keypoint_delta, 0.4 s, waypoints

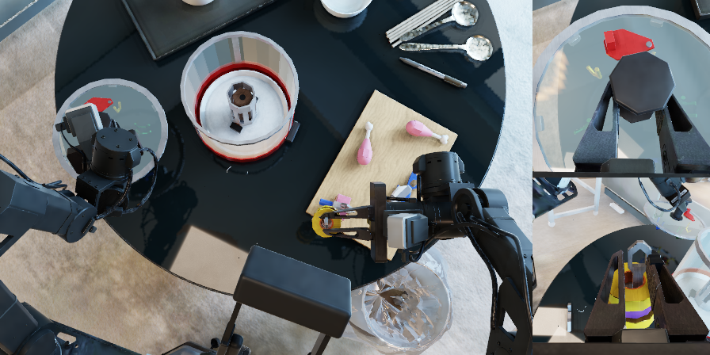R 96 733 52, -100 7 -1, -3 -22 98, 16. L -285 827 226, -27 60 76, 95 4 31, 26. Camera 960, 0 99 16, 100 0 0

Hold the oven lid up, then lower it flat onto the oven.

R441584557503477490501492459 L473463468544492501591495530
